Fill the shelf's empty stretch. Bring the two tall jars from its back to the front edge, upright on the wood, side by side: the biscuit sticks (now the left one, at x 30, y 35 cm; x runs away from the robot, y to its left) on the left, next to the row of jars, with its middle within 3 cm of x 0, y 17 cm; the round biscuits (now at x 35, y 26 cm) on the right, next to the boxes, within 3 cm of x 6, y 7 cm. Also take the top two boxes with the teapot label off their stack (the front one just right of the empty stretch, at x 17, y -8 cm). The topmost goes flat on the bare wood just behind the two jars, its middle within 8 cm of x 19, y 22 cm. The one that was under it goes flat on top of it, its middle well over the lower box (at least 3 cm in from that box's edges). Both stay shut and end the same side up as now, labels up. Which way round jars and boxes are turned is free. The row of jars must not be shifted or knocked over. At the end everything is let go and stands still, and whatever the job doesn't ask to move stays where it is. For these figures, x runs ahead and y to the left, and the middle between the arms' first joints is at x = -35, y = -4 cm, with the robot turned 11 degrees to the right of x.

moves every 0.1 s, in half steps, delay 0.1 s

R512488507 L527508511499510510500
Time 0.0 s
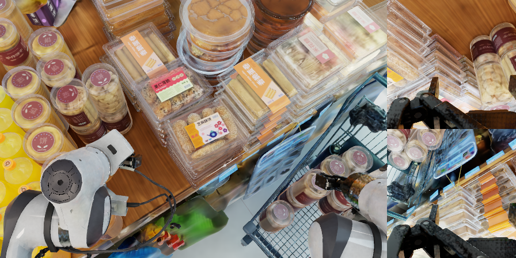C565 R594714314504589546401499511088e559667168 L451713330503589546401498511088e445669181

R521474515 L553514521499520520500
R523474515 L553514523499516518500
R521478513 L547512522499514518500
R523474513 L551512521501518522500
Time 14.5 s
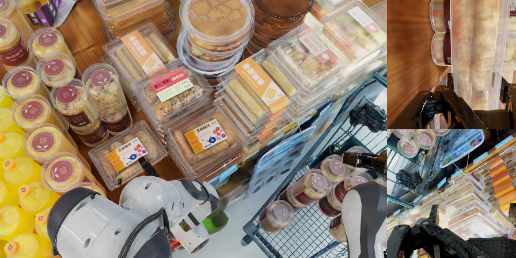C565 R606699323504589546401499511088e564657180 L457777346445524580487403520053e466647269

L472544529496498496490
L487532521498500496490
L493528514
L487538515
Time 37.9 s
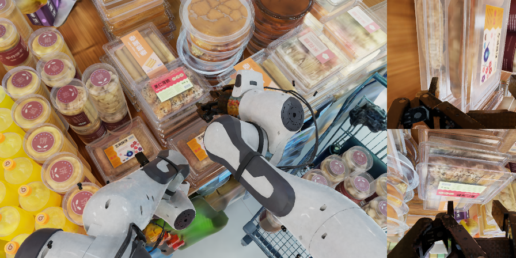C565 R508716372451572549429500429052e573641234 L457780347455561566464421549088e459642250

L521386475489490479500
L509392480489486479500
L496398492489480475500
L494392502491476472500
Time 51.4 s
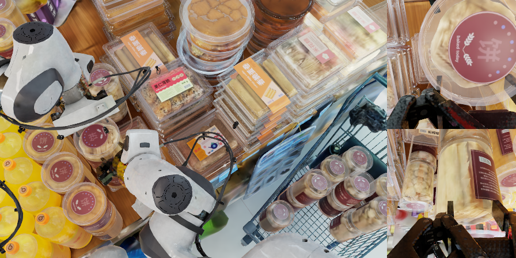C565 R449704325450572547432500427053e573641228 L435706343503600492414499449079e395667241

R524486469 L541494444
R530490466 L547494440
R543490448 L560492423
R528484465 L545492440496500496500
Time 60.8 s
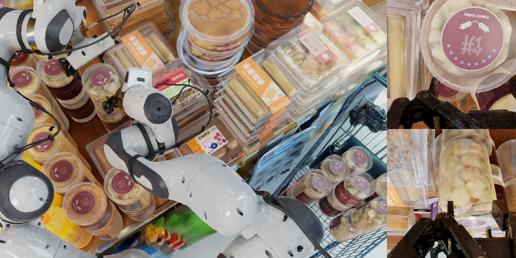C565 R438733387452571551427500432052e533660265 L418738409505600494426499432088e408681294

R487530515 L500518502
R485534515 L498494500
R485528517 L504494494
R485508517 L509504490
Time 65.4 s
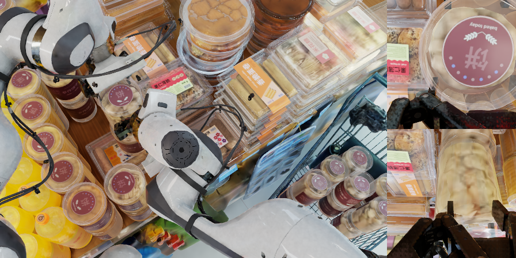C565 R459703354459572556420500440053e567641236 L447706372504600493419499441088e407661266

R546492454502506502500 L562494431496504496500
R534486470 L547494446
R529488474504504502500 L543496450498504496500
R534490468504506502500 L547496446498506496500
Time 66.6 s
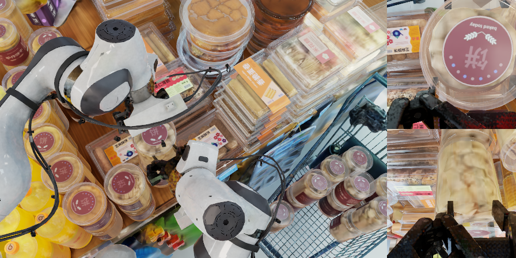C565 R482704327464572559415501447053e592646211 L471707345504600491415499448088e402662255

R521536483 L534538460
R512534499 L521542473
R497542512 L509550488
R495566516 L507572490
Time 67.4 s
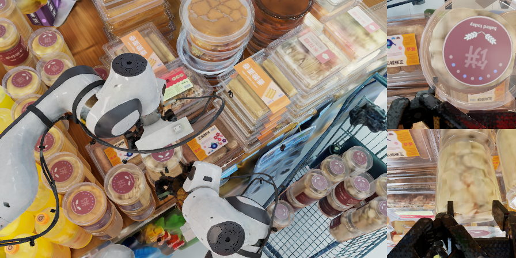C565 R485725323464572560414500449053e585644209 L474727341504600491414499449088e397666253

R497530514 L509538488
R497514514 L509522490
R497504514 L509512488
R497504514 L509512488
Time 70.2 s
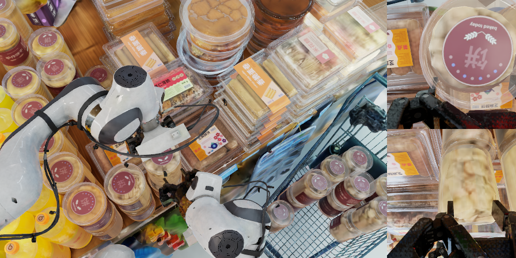C565 R486738321464571561414500449052e574643209 L472740344504600492414500448088e396668255

R505420488 L495420514
R507388486 L498388502
R507392482 L500388498500502502500
R513394481 L509392488508502504500
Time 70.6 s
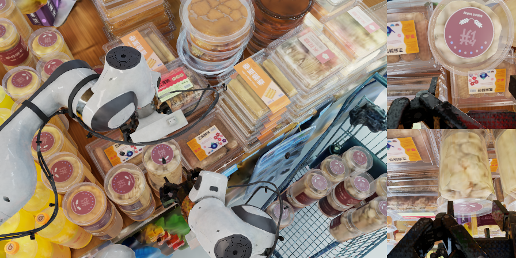C565 R488721318464570561414500449052e591647204 L471723347504600494414500449088e398665254

R513394477 L513392481514500509500
R509438482 L509438482510498507500
R502484494 L500484494
R496514504 L500512502
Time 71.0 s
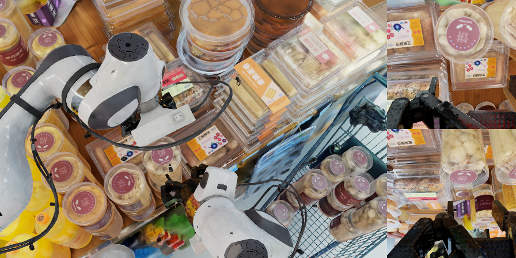C565 R490704315464571561414500449052e603653200 L473706344498600501414499449088e401662252

R496502504 L502504502
R502496500
hold
hold
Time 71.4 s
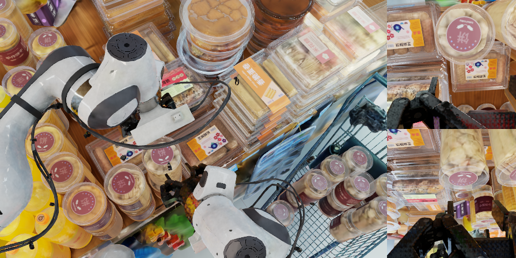C565 R490705315464571561414500449052e603652201 L473707344499600500414500449088e401662252

hold
hold
hold
hold
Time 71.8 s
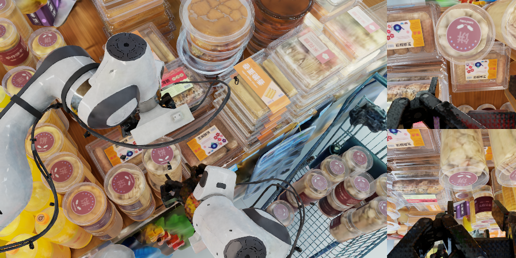C565 R490706315464571561414500449052e603652201 L473707345499600500414500449088e401662252

hold
hold
hold
hold
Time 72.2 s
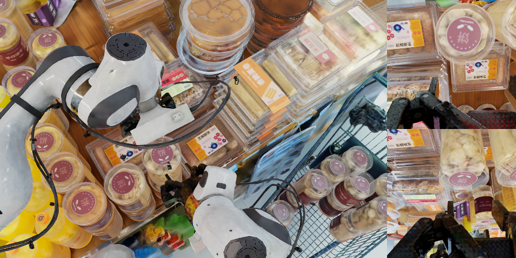C565 R490706315464571561414500449052e603653201 L473707345500600500414500449088e401662252

hold
hold
hold
hold
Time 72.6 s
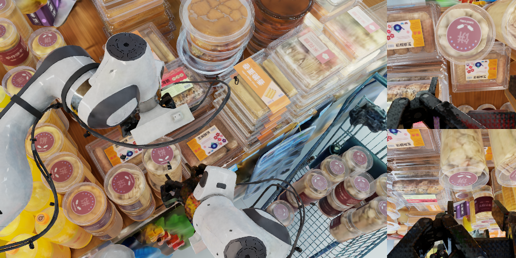C565 R490706315464571561414500449052e603653201 L473707345500600500414500449088e401662252

done
